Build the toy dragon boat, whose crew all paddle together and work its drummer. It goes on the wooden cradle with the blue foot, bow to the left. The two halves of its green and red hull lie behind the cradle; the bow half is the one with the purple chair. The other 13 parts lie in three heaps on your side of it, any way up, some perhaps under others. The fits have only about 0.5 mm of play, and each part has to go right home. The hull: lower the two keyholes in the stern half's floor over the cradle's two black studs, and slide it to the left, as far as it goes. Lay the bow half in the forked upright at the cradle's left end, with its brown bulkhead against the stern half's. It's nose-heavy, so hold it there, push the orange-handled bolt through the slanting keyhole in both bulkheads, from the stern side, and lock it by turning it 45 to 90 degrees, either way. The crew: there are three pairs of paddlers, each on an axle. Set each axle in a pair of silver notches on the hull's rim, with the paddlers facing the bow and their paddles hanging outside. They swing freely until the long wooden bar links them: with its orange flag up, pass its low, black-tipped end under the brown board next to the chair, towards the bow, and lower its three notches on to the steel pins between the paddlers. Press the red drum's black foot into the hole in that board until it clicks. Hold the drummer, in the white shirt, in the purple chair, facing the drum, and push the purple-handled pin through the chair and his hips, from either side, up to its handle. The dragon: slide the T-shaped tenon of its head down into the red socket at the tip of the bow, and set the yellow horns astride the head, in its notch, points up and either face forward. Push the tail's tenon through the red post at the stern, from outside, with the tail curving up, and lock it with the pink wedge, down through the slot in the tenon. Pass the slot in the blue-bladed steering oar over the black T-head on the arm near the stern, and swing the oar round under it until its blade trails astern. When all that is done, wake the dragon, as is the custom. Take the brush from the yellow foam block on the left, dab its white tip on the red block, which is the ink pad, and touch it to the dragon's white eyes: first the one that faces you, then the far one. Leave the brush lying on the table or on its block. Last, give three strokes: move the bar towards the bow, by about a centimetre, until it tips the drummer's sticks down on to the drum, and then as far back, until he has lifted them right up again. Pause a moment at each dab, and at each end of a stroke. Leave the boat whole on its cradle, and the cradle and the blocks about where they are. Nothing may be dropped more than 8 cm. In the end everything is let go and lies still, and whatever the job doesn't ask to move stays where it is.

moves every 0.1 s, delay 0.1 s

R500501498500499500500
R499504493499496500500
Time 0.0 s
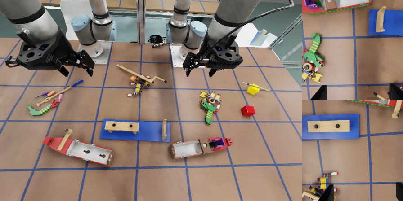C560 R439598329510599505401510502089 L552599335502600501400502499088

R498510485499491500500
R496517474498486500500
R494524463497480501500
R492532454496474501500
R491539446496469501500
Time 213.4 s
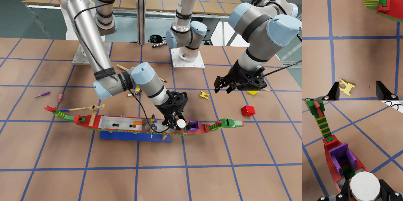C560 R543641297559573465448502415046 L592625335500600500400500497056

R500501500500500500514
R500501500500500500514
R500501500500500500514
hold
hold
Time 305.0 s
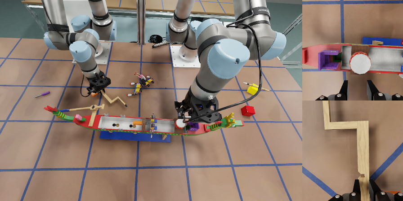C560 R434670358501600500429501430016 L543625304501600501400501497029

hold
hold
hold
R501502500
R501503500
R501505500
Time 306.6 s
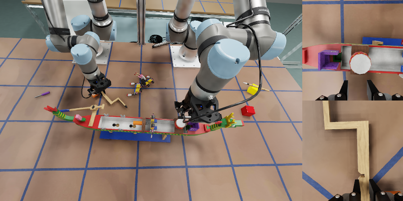C560 R433674358501600500429501430016 L543625304501600501400501497029

R500503500
R500503500
R500503500
R500504500
R500503500
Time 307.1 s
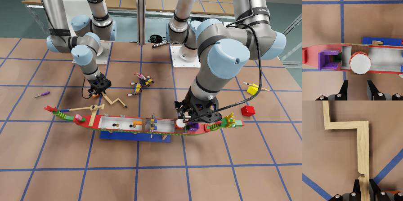C560 R433675358501600500429501430016 L543625304501600501400501497029

R500502500
hold
hold
hold
R500500499500500500515
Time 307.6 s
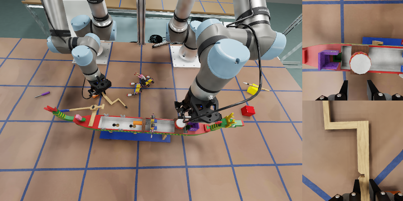C560 R433676358501600500429501430016 L543625304501600501400501497029

R500500499500500500515
R500500499500500500515
R500499499500500500515
R500499499500500500513
hold
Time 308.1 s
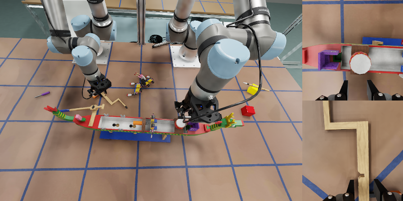C560 R433676358501600500429501430031 L543625304501600501400501497029

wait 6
R500497500
R500495500
R500489500
R500484500
R500480500
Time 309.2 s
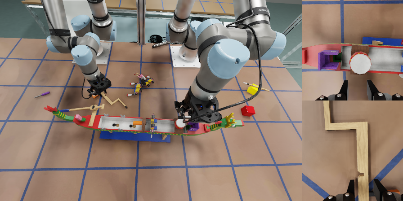C560 R433674358501600500429501430031 L543625304501600501400501497029

R500482500
R500486500
R500491500
R500495500
R500498500
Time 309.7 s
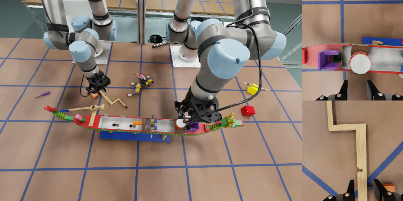C560 R433670358501600500429501430031 L543625304501600501400501497029

hold
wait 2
R506500501
R520498503502501499500
R542496508503502498500
R566494515506504497500
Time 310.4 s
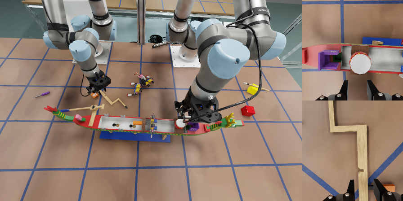C560 R435669358502600500428501430031 L543625304501600501400501497029

R589492526508505496500
R607490538510507496500
R618488552512507497500
R593490544510506498500
R592489553511506500500
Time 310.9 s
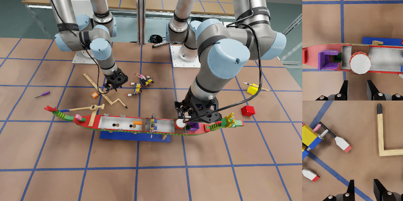C560 R461666366506600508425510435031 L543625304501600501400501497029

R587489559511506501500
R585488565511506502500
R576489564510505503500
R559491554508504503500
R538494538505503502500
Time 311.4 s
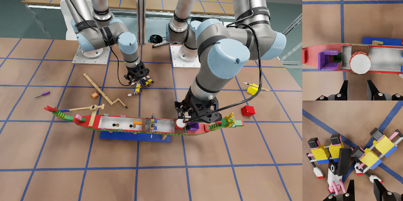C560 R489662385506598519421516441031 L543625304501600501400501497029

R522497523503502502500
R511499513
R505500506
R503501503
R501501502
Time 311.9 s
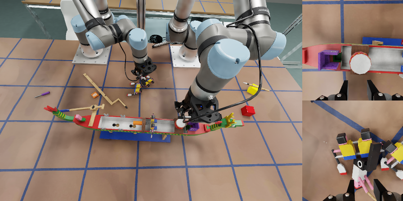C560 R495661390505598522419516443031 L543625304501600501400501497029

R501502501
hold
hold
hold
hold
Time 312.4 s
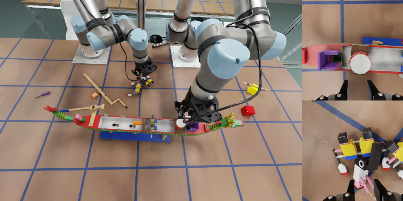C560 R495661391504597522419516443031 L543625304501600501400501497029

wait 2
R499505501
R500511503
R500517504500500499500
R500521506
R500518506
R500519506
